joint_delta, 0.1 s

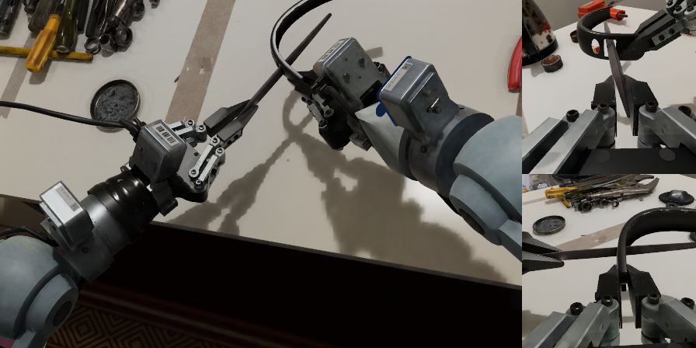R joints -32 38 -26 105 50 -14 -9, 522 -23 88, 56 73 -39, 79 -61 0, 8. L joints 73 -65 -13 -115 -6 17 17, 485 27 92, 76 -60 -25, -64 -75 -17, 9. Camera 149 -202 713, 37 29 -88, 11 -96 -27

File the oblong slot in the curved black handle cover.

R500497503496500500506492 L497500501499500506501491
